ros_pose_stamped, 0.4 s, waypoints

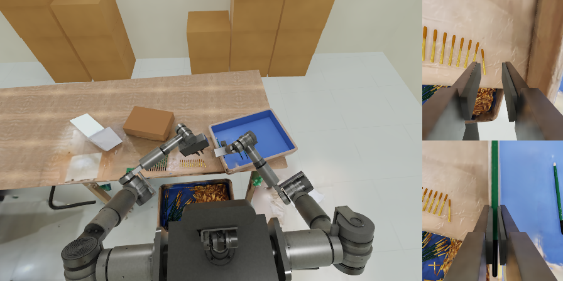R 592 -73 122, 48 17 -86, 23 -97 -6, 3. L 604 52 106, 13 -26 -96, 22 -94 28, 18. Camera -116 14 1256, 57 -2 -82, -8 -100 -3
right_pose: {position: {x: 0.5921, y: -0.0729, z: 0.1221}, orientation: {x: -0.960, y: -0.102, z: -0.255, w: 0.059}}
right_gripper: {position: 0.0033}
left_pose: {position: {x: 0.6039, y: 0.0516, z: 0.1063}, orientation: {x: 0.982, y: 0.118, z: 0.049, w: 0.136}}
left_gripper: {position: 0.0179}

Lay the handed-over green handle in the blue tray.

right_pose: {position: {x: 0.6401, y: -0.2145, z: 0.1032}, orientation: {x: -0.958, y: -0.118, z: -0.260, w: 0.039}}
right_gripper: {position: 0.0000}
left_pose: {position: {x: 0.5824, y: 0.0340, z: 0.0652}, orientation: {x: 0.986, y: 0.142, z: 0.083, w: 0.006}}
left_gripper: {position: 0.0172}
